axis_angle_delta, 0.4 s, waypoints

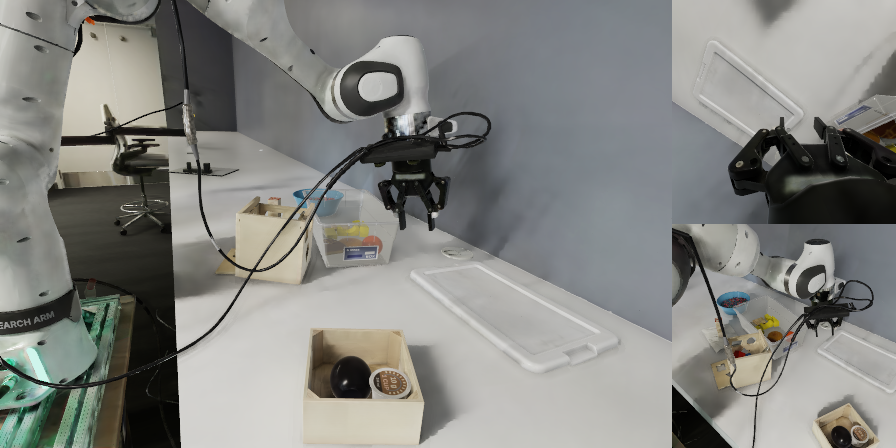R 663 -104 135, 15 -11 -98, -58 80 -18, 55. Camera 225 -662 366, 40 86 -32, 91 -41 3

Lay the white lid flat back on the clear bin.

position: 0.9 -7.4 -2.9; rotation: -0.12 -0.06 0.99 29.1; gripper: 5.5
